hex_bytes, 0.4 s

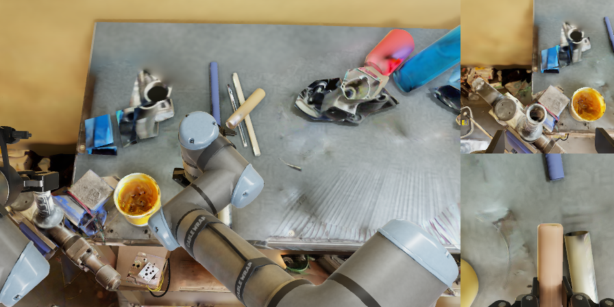R -62 1260 498, 0 100 0, 99 0 -13, 24. L -363 927 392, -1 88 48, 100 1 0, 88. Camera 1349, 0 90 43, 100 0 0

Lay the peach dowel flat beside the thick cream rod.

7C67FC9F38057F27D7FFF800800800800800800000
